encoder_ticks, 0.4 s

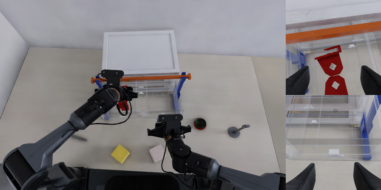R joints 62 72 -44 -54 50 93, 228 -86 207, 71 14 -69, 15 -99 -5, 48. L joints -43 87 -74 22 54 -45, 335 102 253, 56 -8 -83, -7 -100 5, 64. Camera 10 -6 937, 41 2 -91, 5 -100 0
2752,2870,1551,1433,2613,3101,48,1554,3039,1207,2294,2658,1539,64

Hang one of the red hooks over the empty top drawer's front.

2751,2880,1551,1426,2613,3080,48,1591,3072,1173,2262,2641,1592,66
